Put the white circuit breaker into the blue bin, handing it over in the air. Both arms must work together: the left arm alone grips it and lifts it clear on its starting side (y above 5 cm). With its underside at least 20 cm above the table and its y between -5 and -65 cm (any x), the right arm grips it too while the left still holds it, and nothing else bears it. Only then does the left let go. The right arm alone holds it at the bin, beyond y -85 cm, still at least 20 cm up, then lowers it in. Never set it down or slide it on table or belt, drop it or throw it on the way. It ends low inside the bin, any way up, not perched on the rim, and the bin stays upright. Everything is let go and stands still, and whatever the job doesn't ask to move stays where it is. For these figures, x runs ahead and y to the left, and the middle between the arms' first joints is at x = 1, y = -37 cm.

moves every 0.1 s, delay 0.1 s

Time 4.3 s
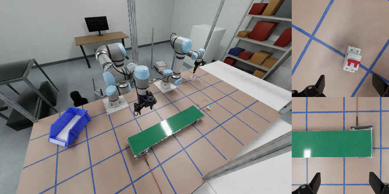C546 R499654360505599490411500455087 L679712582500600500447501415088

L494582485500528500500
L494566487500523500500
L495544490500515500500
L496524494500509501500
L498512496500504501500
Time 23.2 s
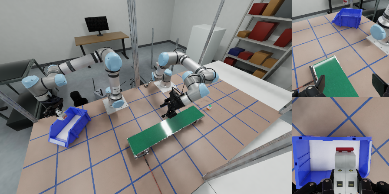C546 R327673377496600498474497403038 L523654360426567501501500600087

R480497525503501501490
R489498513
R494498506
R497498503
R498498502
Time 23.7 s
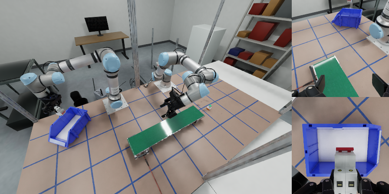C546 R322672383496600501473500404038 L523654360426567501501500600087

R499499501
hold
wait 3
R499507498
R495527495
R491556492
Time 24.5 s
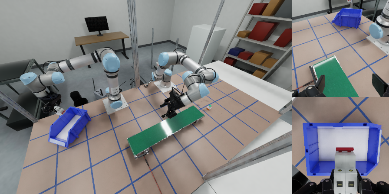C546 R322672384495600501473499404038 L523654360426567501501500600087

R491588490
R494612491
R501626493
R504601496
R511597500
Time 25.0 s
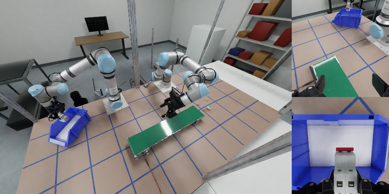C546 R319701381495600501473499404038 L523654360426567501501500600087

R515585503
R515570504
R513550503
R509531503
R506517502
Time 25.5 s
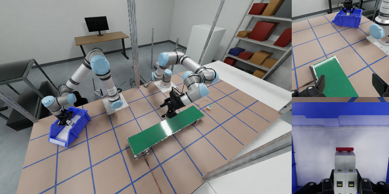C546 R322721381495600501473499404038 L523654360426567501501500600087

R504509501
R503505501
R502504500
R502503500
R501502500
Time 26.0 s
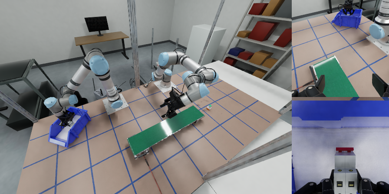C546 R323723382495600501473500404038 L523654360426567501501500600087

hold
hold
R500499500500501500529
R500498500500501500529
R500496500500501500529
